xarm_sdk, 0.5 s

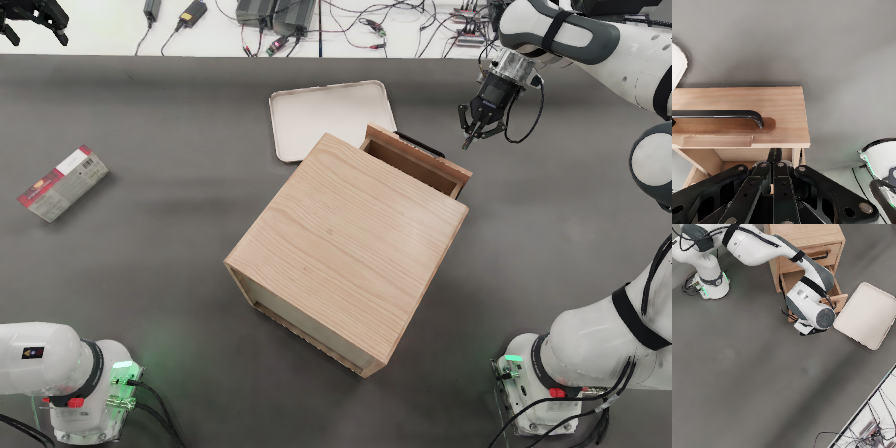R 515 143 200, -53 37 -76, -57 -82 0, 0. Camera -44 515 1044, 39 -4 -92, -4 -100 2
arm.set_servo_cartesian([515.0, 142.5, 199.6, -179.9, 40.3, -34.6])
arm.set_gripper_position(0)

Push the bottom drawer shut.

arm.set_servo_cartesian([510.4, 129.9, 133.9, -180.5, 43.1, -34.8])
arm.set_gripper_position(1)
